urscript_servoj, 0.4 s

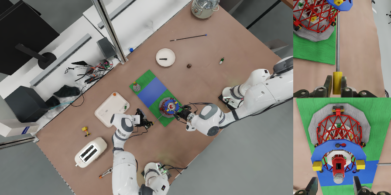R joints 45 7 27 -122 -44 129 -77, 274 3 222, 50 -1 -86, 2 100 0, 56. L joints 8 14 -29 -128 -36 106 79, 323 236 157, -62 -48 -62, -71 1 71, 14. Camera 409 205 1181, 10 -9 -99, -68 -74 0
servoj([0.7837, 0.1136, 0.4672, -2.1315, -0.7640, 2.2452, -1.3482]) # right
rq_move(86) # right
servoj([0.1388, 0.2479, -0.5120, -2.2350, -0.6313, 1.8528, 1.3843]) # left
rq_move(212) # left

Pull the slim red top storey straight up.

servoj([0.7649, 0.1962, 0.4435, -2.1276, -0.8517, 2.3080, -1.2934]) # right
rq_move(255) # left
